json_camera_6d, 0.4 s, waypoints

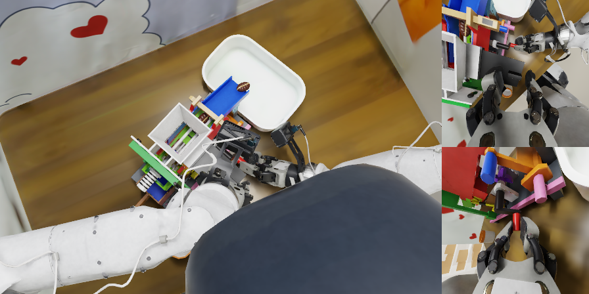R 55 41 999, -90 -21 38, 43 -33 84, 15. L 19 64 809, 18 -18 97, 91 41 -9, 44. Camera 1030, 0 -21 -98
{"right": {"position": [0.055, 0.041, 0.999], "rotation": [0.052, -0.921, -0.387, 0.435, -0.328, 0.839], "gripper": 0.015}, "left": {"position": [0.019, 0.064, 0.809], "rotation": [0.382, -0.892, -0.240, 0.906, 0.412, -0.092], "gripper": 0.044}}

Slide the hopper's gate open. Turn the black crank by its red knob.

{"right": {"position": [0.067, 0.025, 0.987], "rotation": [0.049, -0.919, -0.391, 0.438, -0.332, 0.835], "gripper": 0.000}, "left": {"position": [0.020, 0.064, 0.809], "rotation": [0.384, -0.891, -0.240, 0.905, 0.415, -0.092], "gripper": 0.044}}
